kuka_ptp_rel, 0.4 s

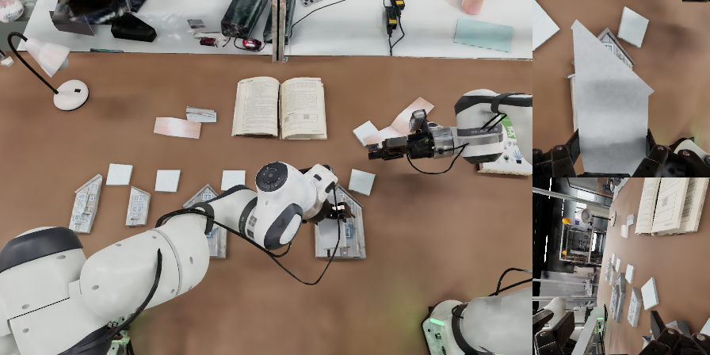R joints -9 20 10 -131 79 106 -70, 480 -276 176, -4 96 -28, 20 -26 -94, 87. L joints -99 28 33 -108 -51 150 -32, 263 -154 190, 1 -47 -88, 2 -88 47, 72. Camera 1 4 1129, 38 2 -93, 3 -100 -1

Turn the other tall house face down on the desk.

R: PTP_REL {A1 5.37, A2 -0.10, A3 -0.77, A4 5.81, A5 -8.80, A6 13.12, A7 6.41}
L: PTP_REL {A1 -5.97, A2 0.03, A3 3.62, A4 -2.99, A5 6.78, A6 -2.84, A7 -7.66}
L: GRIP(31.8)
